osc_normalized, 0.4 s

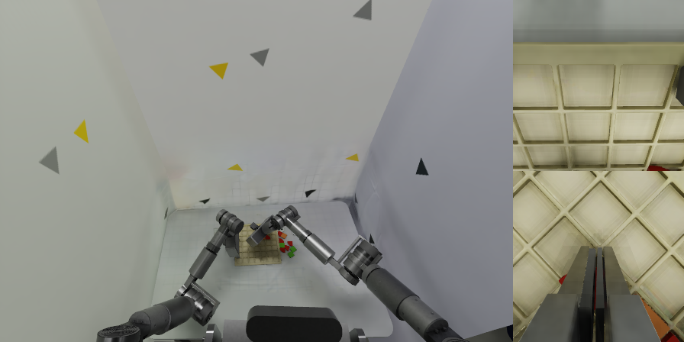R 577 98 24, 27 33 -90, 77 -63 1, 1. L 511 177 18, 2 -14 -99, 99 10 0, 80. Camera -55 51 1262, 64 3 -76, 4 -100 -1

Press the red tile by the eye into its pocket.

[-0.002, -0.013, 0.008, 0.000, 0.000, 0.000, 0.95, 0.000, 0.000, 0.000, 0.000, 0.000, 0.000, -1.00]
